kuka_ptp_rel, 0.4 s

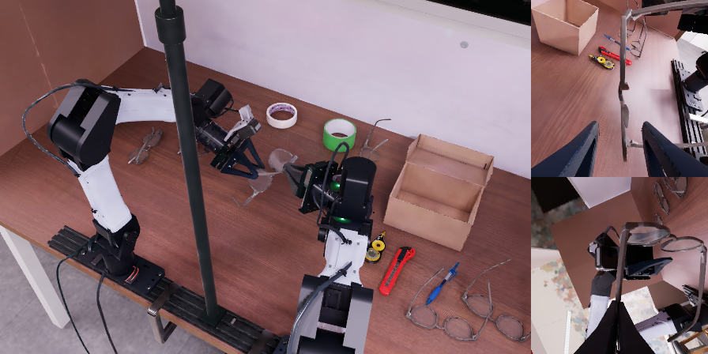R joints 15 56 29 17 -54 102, 242 -39 274, 34 94 -11, -37 3 -93, 3. L joints -9 86 55 -37 60 44, 276 60 189, 5 -89 -46, -92 -22 32, 39. Camera -430 -374 1021, 60 35 -72, 50 -87 0

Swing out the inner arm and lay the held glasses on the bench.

R: PTP_REL {A1 -0.24, A2 0.66, A3 0.15, A4 1.00, A5 -0.11, A6 1.18}
R: GRIP(0.0)
L: PTP_REL {A1 4.66, A2 2.36, A3 4.87, A4 -12.11, A5 0.77, A6 10.14}
L: GRIP(39.5)
